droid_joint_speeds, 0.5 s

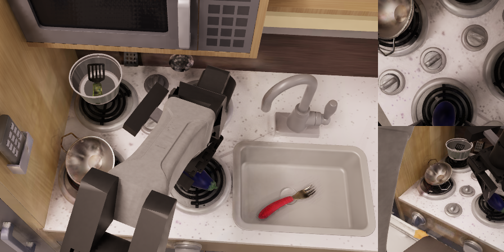R joints -19 112 83 -55 -17 -78, 359 -116 66, 18 25 -95, 86 -51 3, 63. Camera 18 -122 870, 47 2 -88, 4 -100 0

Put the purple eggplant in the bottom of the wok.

[-0.03, 0.06, -0.01, 0.01, -0.03, -0.03, 0.68]
